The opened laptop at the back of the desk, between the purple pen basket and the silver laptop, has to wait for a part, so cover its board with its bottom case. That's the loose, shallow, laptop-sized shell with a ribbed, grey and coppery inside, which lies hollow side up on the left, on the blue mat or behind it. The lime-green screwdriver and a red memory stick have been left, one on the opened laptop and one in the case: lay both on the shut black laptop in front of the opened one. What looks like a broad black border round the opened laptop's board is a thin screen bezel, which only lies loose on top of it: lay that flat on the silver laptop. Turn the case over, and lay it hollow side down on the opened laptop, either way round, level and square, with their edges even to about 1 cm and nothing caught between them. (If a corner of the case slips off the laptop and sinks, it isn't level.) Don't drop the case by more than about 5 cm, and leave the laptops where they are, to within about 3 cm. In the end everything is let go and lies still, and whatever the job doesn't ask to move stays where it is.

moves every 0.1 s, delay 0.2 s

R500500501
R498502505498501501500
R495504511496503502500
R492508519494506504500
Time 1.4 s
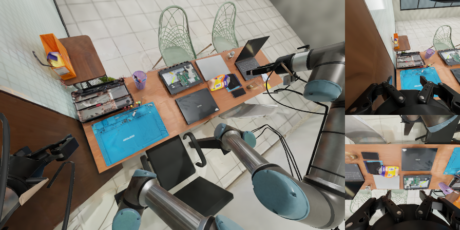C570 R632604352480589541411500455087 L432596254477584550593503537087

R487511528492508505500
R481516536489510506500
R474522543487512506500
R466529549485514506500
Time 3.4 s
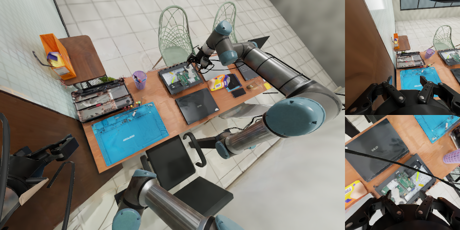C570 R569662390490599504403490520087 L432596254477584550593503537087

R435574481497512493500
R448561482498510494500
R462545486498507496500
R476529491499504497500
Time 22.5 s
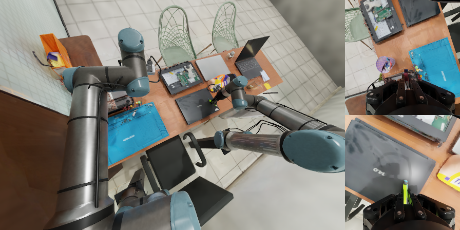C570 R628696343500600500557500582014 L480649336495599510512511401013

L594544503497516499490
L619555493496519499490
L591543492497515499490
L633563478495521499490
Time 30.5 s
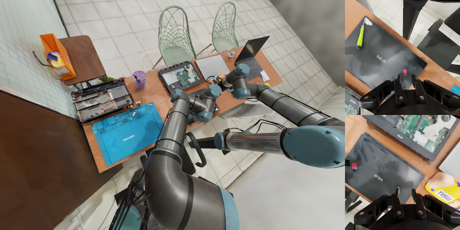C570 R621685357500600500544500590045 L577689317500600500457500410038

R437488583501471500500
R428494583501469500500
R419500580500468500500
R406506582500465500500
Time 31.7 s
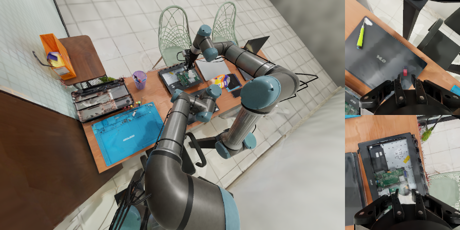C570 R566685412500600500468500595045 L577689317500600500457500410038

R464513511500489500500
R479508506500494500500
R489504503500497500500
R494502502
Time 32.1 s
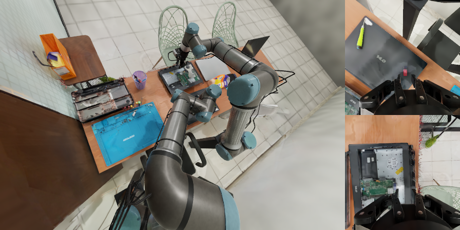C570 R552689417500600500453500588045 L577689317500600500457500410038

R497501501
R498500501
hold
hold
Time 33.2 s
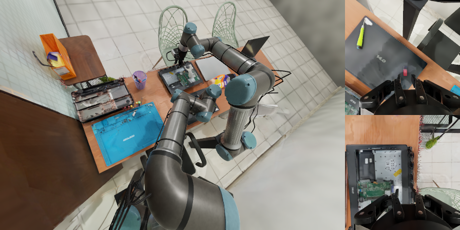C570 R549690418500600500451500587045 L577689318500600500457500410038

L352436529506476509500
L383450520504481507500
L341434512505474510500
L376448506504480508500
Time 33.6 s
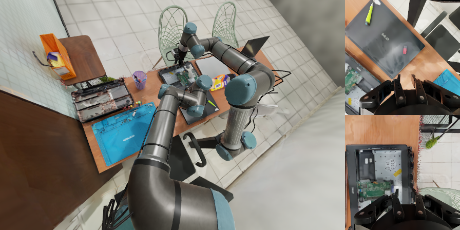C570 R549690418500600500451500587045 L552679325494600503470501405038

L406461501503485506500
L379450491503480508500
L407461490502485507500
L374448478503479509500
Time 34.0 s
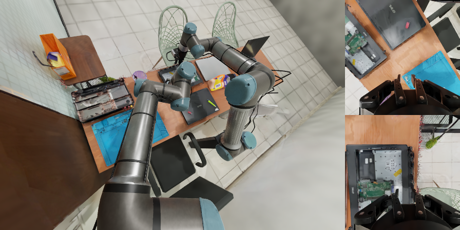C570 R549690418500600500451500587045 L521666328487599505487503401038

L402459480502483507500
L392455472502481508500
L409462472502483507500
L432472478501488505500
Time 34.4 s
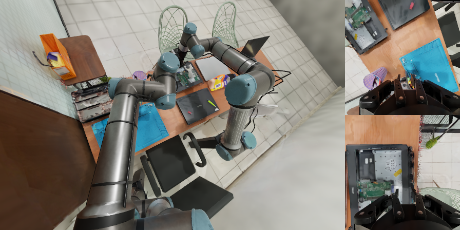C570 R549690418500600500451500587045 L495655325480598505501505400038

L456481484501492504500
L476489490500495502500
L488494494
L494497497
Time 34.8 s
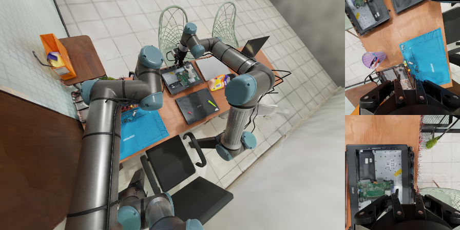C570 R550690418500600500452500587045 L478648320475597503512506401038

L497498498
L499498499
hold
hold
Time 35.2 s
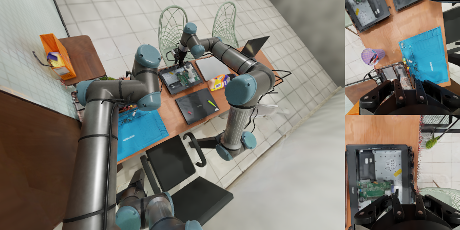C570 R550690418500600500452500587045 L475647319474597503514506401038

L488510499499498499500
L456536493494490497500
L416569481488481495500
L423567482488482495500
L401586468485476492500
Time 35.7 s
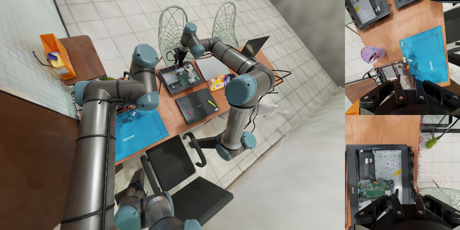C570 R550690418500600500452500587045 L471649318475597501517505402038

L425566473488482494500
L419573463487479492500
L430564464489482493500
L449549471492486494500
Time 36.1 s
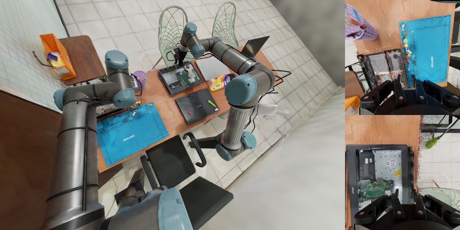C570 R550690418500600500452500587045 L450667313481597486534493406038

L467534479494491496500
L483520488497495498500
L492512494498497499500
L497507497
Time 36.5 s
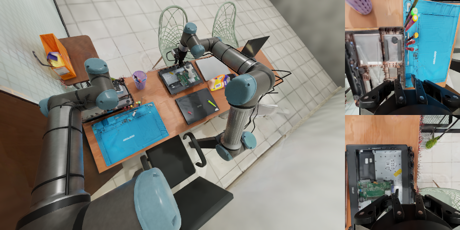C570 R550690418500600500452500587045 L436678306487596477544485412038

L499505499
L500504499
L501502500
hold
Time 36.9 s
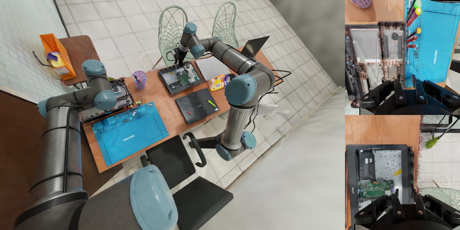C570 R550690418500600500452500587045 L435680305488596476546483413038

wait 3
R500504500 L501502500
R500506499 L500505500
R500509499 L500507500
R500511498 L499509500
R500513498 L499510500
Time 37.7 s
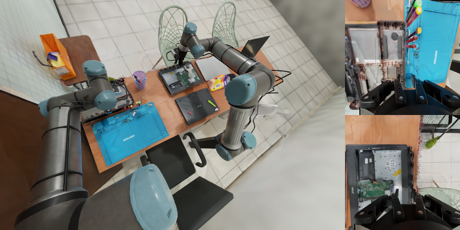C570 R549690418499600500452500587045 L435681305489596475546483413038

R500513498 L499509500
R500513498 L499509500
R499512498 L499508500
R499510498 L499506499
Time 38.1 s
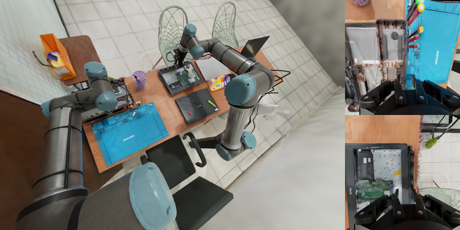C570 R549692418499600500452499587045 L435683305489596475546483413038

R500510498 L499506499
R500509498 L500505499
R500509498 L499505500
R500509498 L499505500
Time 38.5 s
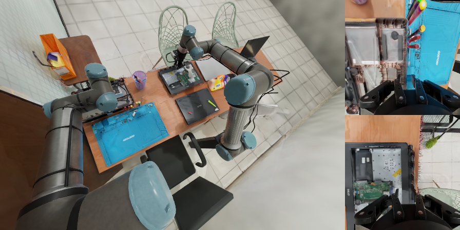C570 R549693418499600500452499587045 L435685305489596475546483413038

R500508498 L499505500
R500508498 L499505500
R500508498 L499505500
R500508498 L499505500
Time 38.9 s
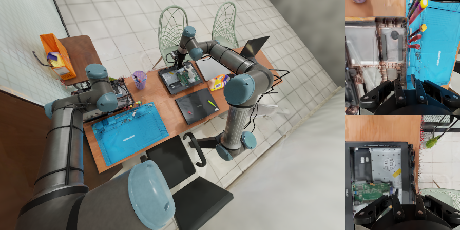C570 R549695418499600500452499587045 L435686305489596475546483413038

R500508499 L499504500
R500508499 L499504499
R500508499 L500504499
R500508498 L500504499
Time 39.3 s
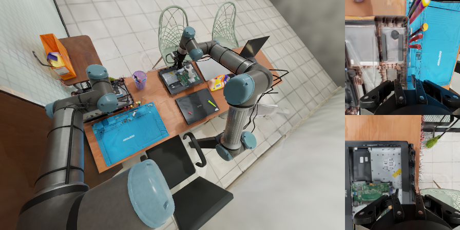C570 R549696418499600500452499587045 L435687305489596475546483413038

R500508498 L499504500
R500507498 L499503500
R500506498 L499503500
R500505498
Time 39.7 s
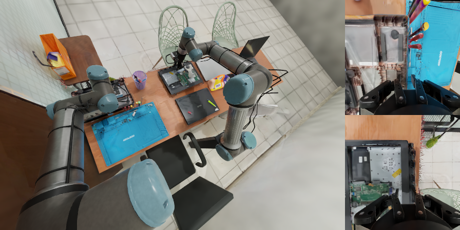C570 R549697418499600500452499587045 L435688305489596475546483413038

R500505498
R500504499
R500503499
hold
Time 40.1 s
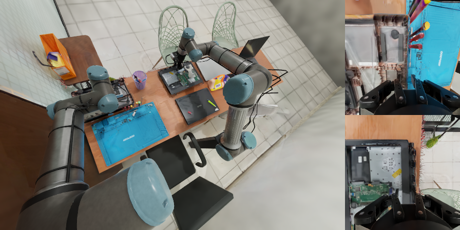C570 R549697417499600500452500587045 L435689305489596475546483413038

hold
hold
hold
hold
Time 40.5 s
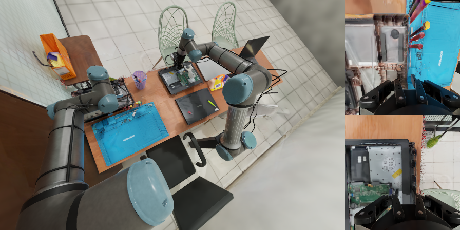C570 R549698417500600500452500587045 L435689305489596475546483413038

R500499500500500500460 L500499500500501500462
R500499500500500500460 L500499500500501500462
R500499500500500500460 L500499500500500500462
hold
R500499500500500500468 L500499500500500500470
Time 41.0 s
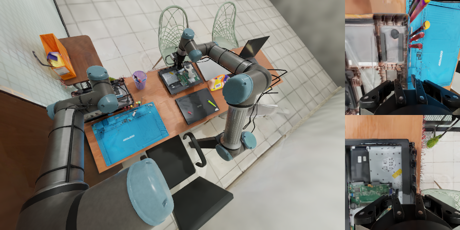C570 R549698417500600500452500587038 L435689305489596475546483413034

R500499501500500500476 L500497501500500500485
R500499501500500500476 L500496502500500500490
R500499501500500500476 L500496502500500500490
L500497502500500500490
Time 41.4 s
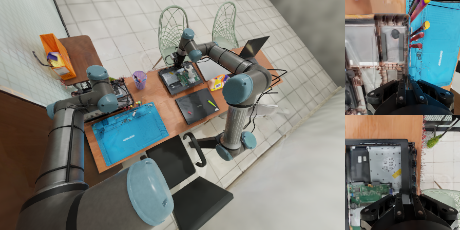C570 R549698417500600499452500587024 L434688305489596475546483413010

L500497502
L500498501
L500498501
hold
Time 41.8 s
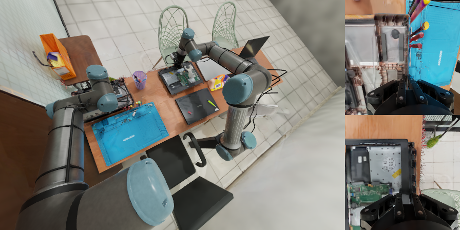C570 R549698417500600500452500587024 L434688305489596475546483413010

R500495500 L499496502502500501490
R500489501 L499493503505500502490
R500483501 L498490504507500503490
R499478502 L498489503508500504490
R498475504 L498487504510500505491
R497474506 L498485505511500506491
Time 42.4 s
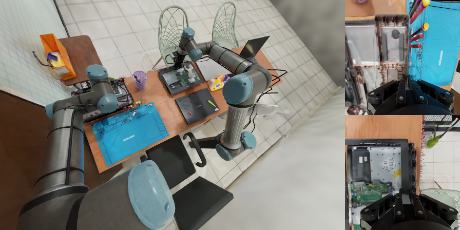C570 R549697417500600499452501587024 L434686306487597478546486412009

R496474507 L497483505513500507492
R496474508 L497482505513500507492
R497480506 L497483505513500507493
R498485504 L498485504511500506494
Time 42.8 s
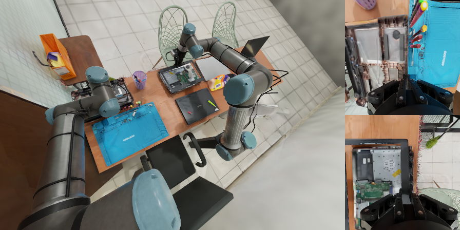C570 R549691419500600499452501587024 L434683307483598487546496411007

R498491503 L498487504510500505495
R499494501 L498488503509500504495
R499496501 L499490502508500504496
R500498500 L499490502507500504496
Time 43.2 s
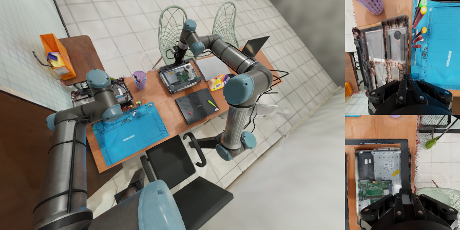C570 R548688420500600499452501587024 L433679308478597496546507412004

L499491502506500503496
L499492502506500503496
L499493502505500503496
L499494502505500503496
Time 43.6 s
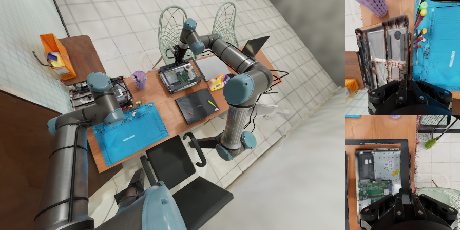C570 R548687420500600499452500587024 L433677309475597502546514412004

L499494501504500502496
L499495501504500502496
L499495501503500502496
L499495501503500502496
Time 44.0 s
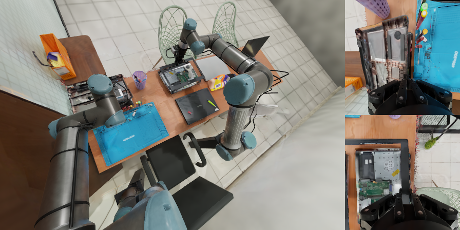C570 R548687420500600500452500587024 L432675309473596506545518413004

L499496501503500502496
L499496501503500502496
L499496501503500502496
L499495501503500502496
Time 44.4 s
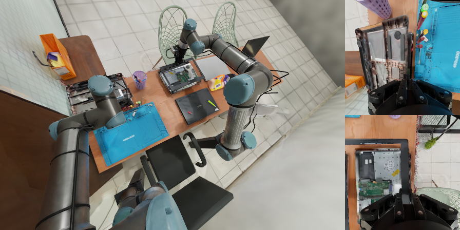C570 R548687420500600500452500587024 L432674310472596508545521413004

L499495501503500501496
L499495500503500501496
L499496500503500501496
L499497500503500501496
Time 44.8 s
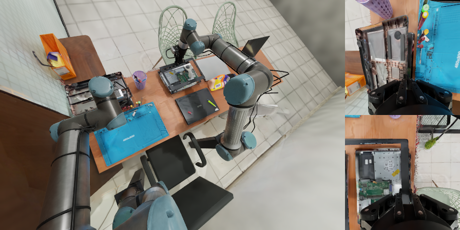C570 R548687420500600500452500587024 L432673310470595510545523414004

L500498500
hold
hold
hold
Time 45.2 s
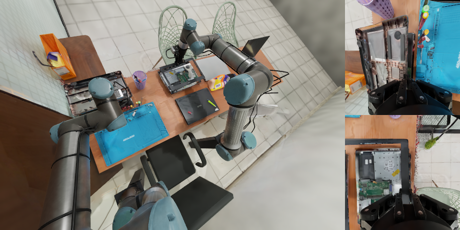C570 R548687420500600500452500587024 L432673310470594512544525414004

hold
hold
hold
hold
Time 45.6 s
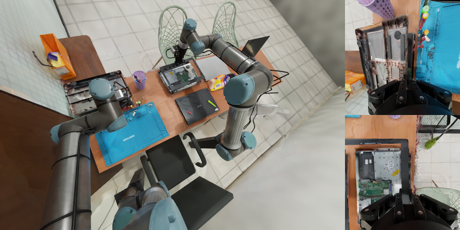C570 R548687420500600500452500587024 L432672310469594513544526414004

R515502515
R558506551500502500490
R620513595500504500490
R613512588500503500490
R592510568
R632514582500504500490
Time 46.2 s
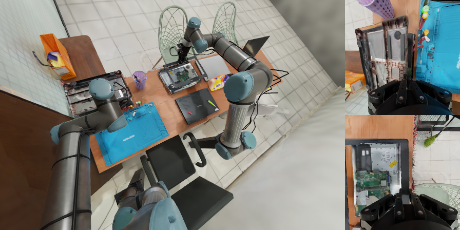C570 R559688430500600500453500588024 L432672310469594513544526414004

R604511561
R657516579500504500490
R626513559500503500490
R597510543
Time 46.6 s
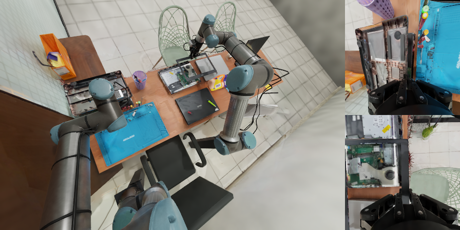C570 R587690449499600500455500589024 L432672310469594513544526414004

R615512542500503500490
R608511536
R589509528
R562507518
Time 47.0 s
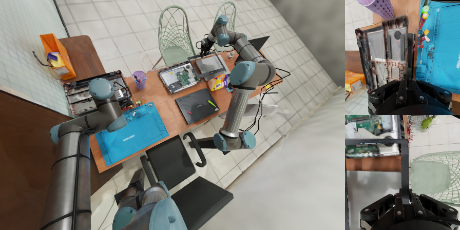C570 R615693462499600500457500590024 L432672310469594513544526414004

R535504509
R518503504
R508502502
R504502501
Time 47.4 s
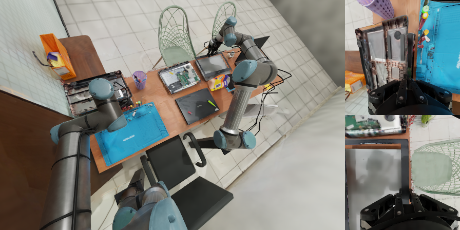C570 R632694467499600500458500591024 L432672310469594513544526414004

R502501500
hold
hold
hold
